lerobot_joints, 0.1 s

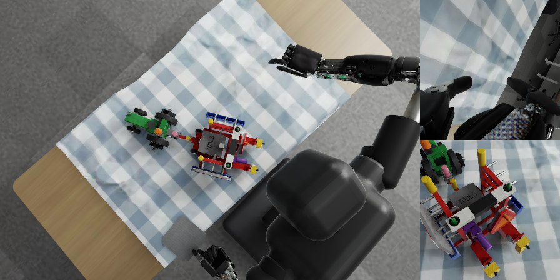R joints -54 -95 61 -100 8 11 -31, 393 -285 141, 65 32 -69, 54 44 72, 43, tips 16 17 146, -1 83 140, -2 40 81, -17 39 79, -33 39 78. L joints 26 46 -25 -110 134 -16 -14, 130 345 3, 94 33 1, 1 0 -100, 30, tips 6 25 146, 21 79 137, 14 40 79, 28 40 75, 44 41 72. Camera 292 112 1104, 7 -7 -99, -70 -72 0
{"right_j1.pos": -54.3, "right_j2.pos": -94.8, "right_j3.pos": 61.1, "right_j4.pos": -99.9, "right_j5.pos": 8.0, "right_j6.pos": 11.3, "right_j7.pos": -30.9, "right_grip.pos": 44, "right_thumb_x.pos": 15.9, "right_thumb_y.pos": 17.5, "right_thumb_z.pos": 146.2, "right_index_x.pos": -1.5, "right_index_y.pos": 83.2, "right_index_z.pos": 140.5, "right_middle_x.pos": -2.1, "right_middle_y.pos": 39.9, "right_middle_z.pos": 81.4, "right_ring_x.pos": -16.7, "right_ring_y.pos": 38.9, "right_ring_z.pos": 79.2, "right_little_x.pos": -33.1, "right_little_y.pos": 39.3, "right_little_z.pos": 78.4, "left_j1.pos": 25.9, "left_j2.pos": 45.8, "left_j3.pos": -24.9, "left_j4.pos": -109.7, "left_j5.pos": 134.3, "left_j6.pos": -16.4, "left_j7.pos": -14.2, "left_grip.pos": 31, "left_thumb_x.pos": 5.7, "left_thumb_y.pos": 24.7, "left_thumb_z.pos": 146.3, "left_index_x.pos": 20.5, "left_index_y.pos": 79.3, "left_index_z.pos": 136.6, "left_middle_x.pos": 13.7, "left_middle_y.pos": 40.4, "left_middle_z.pos": 79.0, "left_ring_x.pos": 28.0, "left_ring_y.pos": 39.8, "left_ring_z.pos": 75.2, "left_little_x.pos": 44.2, "left_little_y.pos": 40.5, "left_little_z.pos": 72.0}

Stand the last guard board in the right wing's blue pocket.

{"right_j1.pos": -54.3, "right_j2.pos": -94.8, "right_j3.pos": 61.1, "right_j4.pos": -99.9, "right_j5.pos": 8.0, "right_j6.pos": 11.3, "right_j7.pos": -30.9, "right_grip.pos": 50, "right_thumb_x.pos": 15.9, "right_thumb_y.pos": 17.7, "right_thumb_z.pos": 146.2, "right_index_x.pos": -1.4, "right_index_y.pos": 82.9, "right_index_z.pos": 140.4, "right_middle_x.pos": -2.1, "right_middle_y.pos": 39.9, "right_middle_z.pos": 81.3, "right_ring_x.pos": -16.7, "right_ring_y.pos": 38.9, "right_ring_z.pos": 79.2, "right_little_x.pos": -33.1, "right_little_y.pos": 39.4, "right_little_z.pos": 78.3, "left_j1.pos": 26.1, "left_j2.pos": 44.9, "left_j3.pos": -23.3, "left_j4.pos": -109.7, "left_j5.pos": 134.0, "left_j6.pos": -15.5, "left_j7.pos": -12.8, "left_grip.pos": 28, "left_thumb_x.pos": 5.8, "left_thumb_y.pos": 24.5, "left_thumb_z.pos": 146.3, "left_index_x.pos": 20.6, "left_index_y.pos": 79.4, "left_index_z.pos": 136.6, "left_middle_x.pos": 13.7, "left_middle_y.pos": 40.4, "left_middle_z.pos": 79.0, "left_ring_x.pos": 28.0, "left_ring_y.pos": 39.8, "left_ring_z.pos": 75.2, "left_little_x.pos": 44.2, "left_little_y.pos": 40.5, "left_little_z.pos": 72.0}
